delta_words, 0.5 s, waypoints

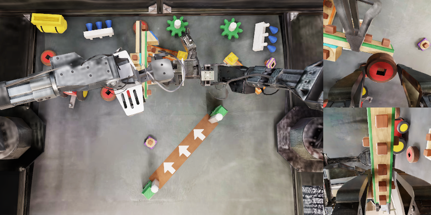R -47 735 182, -100 8 -1, 8 100 -3, 31. L -79 704 133, 12 99 1, 29 -3 -96, 51. Camera 861, 0 99 12, 100 1 0

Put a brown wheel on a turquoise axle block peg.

R right 1 up 2 tipaway 1 ccw 1 close 31 L right 1 up 1 near 1 tipaway 0 close 40
